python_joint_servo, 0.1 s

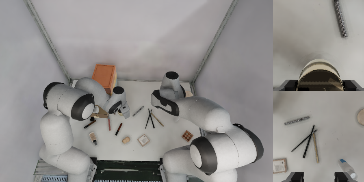R joints 14 -22 -3 -156 -2 133 27, 373 -233 263, 0 0 -100, 50 -86 0, 38. L joints -20 18 -9 -144 9 162 65, 397 65 84, 1 -1 -100, -85 -53 -1, 54. Camera -165 -30 1181, 56 -2 -83, 0 -100 2
right.servo_j([0.249, -0.389, -0.055, -2.715, -0.029, 2.327, 0.473])
right.gripper.move(0.038)
left.servo_j([-0.352, 0.314, -0.160, -2.508, 0.166, 2.825, 1.128])
left.gripper.move(0.054)

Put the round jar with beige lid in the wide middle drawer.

right.servo_j([0.316, -0.380, -0.048, -2.730, -0.026, 2.351, 0.377])
right.gripper.move(0.040)
left.servo_j([-0.278, 0.004, -0.193, -2.559, 0.003, 2.565, 1.184])
left.gripper.move(0.050)
